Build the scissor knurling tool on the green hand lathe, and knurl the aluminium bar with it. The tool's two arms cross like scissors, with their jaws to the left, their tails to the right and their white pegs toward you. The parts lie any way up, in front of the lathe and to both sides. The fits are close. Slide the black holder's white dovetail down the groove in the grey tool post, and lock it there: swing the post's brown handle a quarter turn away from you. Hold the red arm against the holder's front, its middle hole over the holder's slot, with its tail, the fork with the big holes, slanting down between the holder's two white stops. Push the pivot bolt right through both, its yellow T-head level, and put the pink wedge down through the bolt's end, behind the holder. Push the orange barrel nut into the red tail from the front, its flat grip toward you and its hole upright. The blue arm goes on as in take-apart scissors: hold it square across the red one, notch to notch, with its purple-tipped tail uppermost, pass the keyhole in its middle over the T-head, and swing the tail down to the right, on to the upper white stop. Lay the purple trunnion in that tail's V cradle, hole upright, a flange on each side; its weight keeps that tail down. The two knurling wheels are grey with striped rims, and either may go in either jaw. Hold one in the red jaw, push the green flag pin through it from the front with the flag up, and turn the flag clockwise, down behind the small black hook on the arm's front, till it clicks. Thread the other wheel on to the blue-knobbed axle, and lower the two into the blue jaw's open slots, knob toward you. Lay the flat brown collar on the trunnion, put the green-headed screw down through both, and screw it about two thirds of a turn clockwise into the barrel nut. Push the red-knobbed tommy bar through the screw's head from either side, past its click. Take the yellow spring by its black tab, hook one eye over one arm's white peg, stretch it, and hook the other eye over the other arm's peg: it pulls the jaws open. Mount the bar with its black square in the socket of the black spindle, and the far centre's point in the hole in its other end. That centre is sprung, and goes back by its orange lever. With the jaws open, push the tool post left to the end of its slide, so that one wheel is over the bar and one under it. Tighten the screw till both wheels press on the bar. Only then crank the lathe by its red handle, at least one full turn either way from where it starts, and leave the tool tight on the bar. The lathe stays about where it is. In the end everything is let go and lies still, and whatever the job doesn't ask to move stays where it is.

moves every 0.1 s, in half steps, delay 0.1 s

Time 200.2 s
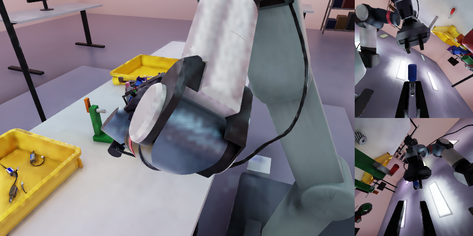C532 R498578434446478419565428476027e589563480 L486568420522484596421555528007e501542313

R494496478512498514500e490502508 L492510502502498482493e528528515
R485490466506498510500 L496506502500500492493e530524511
R479490462 L498504500
R484492474
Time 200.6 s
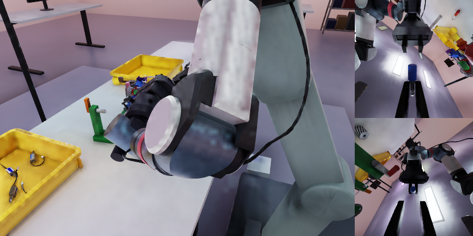C532 R497578430449480416572436471027e588563480 L485569421519480596427563528007e504547316

R494496492
hold
hold
hold
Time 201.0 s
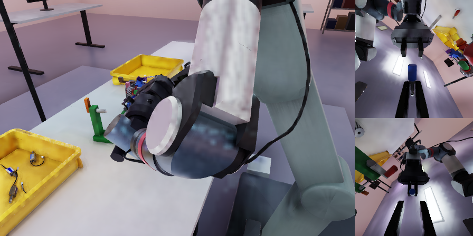C532 R495577428449479416572437472027e586564479 L485569421519480596427563528007e505547316

hold
R492498484
R483496470498498498500
R481492466
R481494470
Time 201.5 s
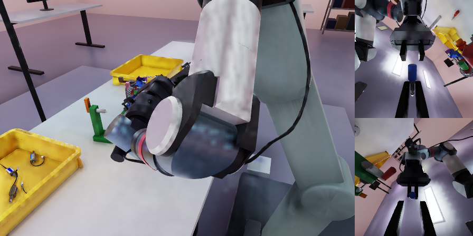C532 R493577424450479416572436473027e585565478 L485569421519480596427563528007e505547316

R486494474
R488494478e486502510
R494496486e490500514
R500498496
